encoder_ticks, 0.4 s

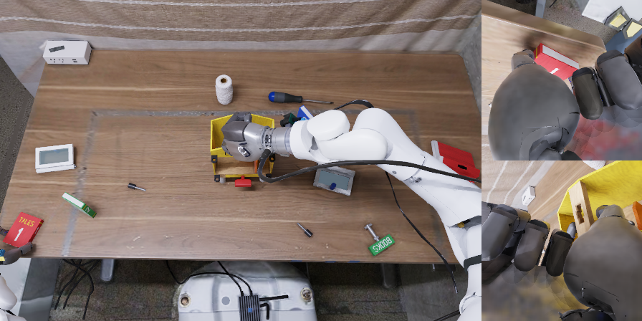R joints 0 -47 -53 -117 -93 51 4, 553 15 248, 74 3 -67, 3 -100 -2, 36, tips -37 -143 234, -33 -184 234, -14 -149 134, 6 -152 126, 27 -156 120. L joints 94 32 -29 -105 35 28 -17, 347 638 14, 26 -9 -96, 36 93 1, 66, tips -50 131 235, -52 208 234, -9 137 133, 10 139 129, 36 142 125. Camera 108 25 1037, 43 -1 -90, -1 -100 0
2047,1514,1443,714,993,2631,2093,36,-37,-143,234,-33,-184,234,-14,-149,134,6,-152,126,27,-156,120,3113,2416,1716,850,2450,2368,1860,66,-50,131,235,-52,208,234,-9,137,133,10,139,129,36,142,125

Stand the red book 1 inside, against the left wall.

2051,1497,1468,661,1075,2648,2161,39,-37,-143,234,-33,-184,234,-14,-149,134,6,-152,126,27,-156,120,3139,2416,1682,791,2434,2384,1820,22,-50,131,235,-52,208,234,-9,137,132,10,139,129,36,142,125
